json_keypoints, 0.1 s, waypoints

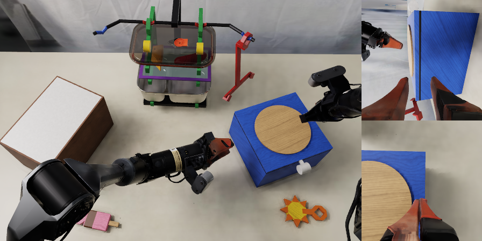R 411 -370 156, 39 15 -91, 35 -94 0, 0. L 324 -137 124, 35 -92 -18, -7 17 -98, 30. Camera -20 -20 849, 50 0 -86, 1 -100 0
{"right": {"points": [364.0, -387.1, 265.1, 407.3, -360.3, 156.0, 414.3, -379.0, 156.0]}, "left": {"points": [281.9, -26.6, 145.7, 322.4, -132.5, 98.9, 326.1, -140.9, 148.2]}}

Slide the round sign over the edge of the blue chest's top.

{"right": {"points": [365.2, -387.0, 240.7, 408.5, -359.8, 131.7, 415.5, -378.6, 131.6]}, "left": {"points": [281.1, -26.9, 145.3, 322.5, -132.7, 99.5, 325.8, -140.9, 148.4]}}
